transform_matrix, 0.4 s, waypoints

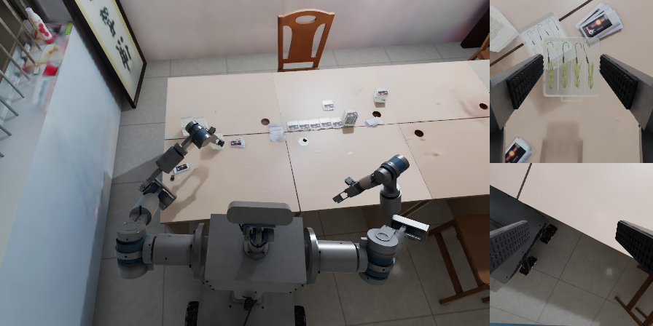R 341 -411 195, 22 4 -97, 57 -82 9, 93. L 652 199 118, 40 -19 -90, -44 -90 0, 65. Camera -183 37 1388, 49 0 -87, 4 -100 2
right matrix: 0.794 0.566 0.223 0.341 0.572 -0.819 0.042 -0.411 0.207 0.094 -0.974 0.195; gripper: 0.093
left matrix: 0.804 -0.443 0.396 0.652 -0.400 -0.896 -0.192 0.199 0.440 -0.004 -0.898 0.118; gripper: 0.065

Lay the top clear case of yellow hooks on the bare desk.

right matrix: 0.793 0.566 0.225 0.343 0.572 -0.819 0.043 -0.408 0.209 0.094 -0.973 0.197
left matrix: 0.531 -0.808 0.255 0.586 -0.731 -0.589 -0.344 0.188 0.429 -0.003 -0.904 0.082; gripper: 0.059
